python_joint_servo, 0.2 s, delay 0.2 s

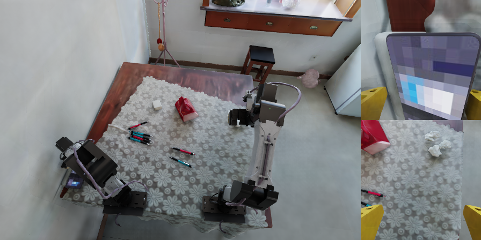R joints -12 76 98 -83 -5 -11, 277 -274 322, 49 -1 -87, 0 -100 1, 94. L joints 58 86 39 -25 -10 64, 127 488 30, 1 35 -94, -8 -93 -35, 84. Camera -190 -15 968, 57 1 -82, 6 -100 3
right.servo_j([-0.214, 1.331, 1.709, -1.443, -0.085, -0.189])
right.gripper.move(0.094)
left.servo_j([1.007, 1.493, 0.680, -0.445, -0.170, 1.114])
left.gripper.move(0.084)

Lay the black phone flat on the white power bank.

left.servo_j([1.014, 1.500, 0.705, -0.450, -0.169, 1.121])
left.gripper.move(0.065)
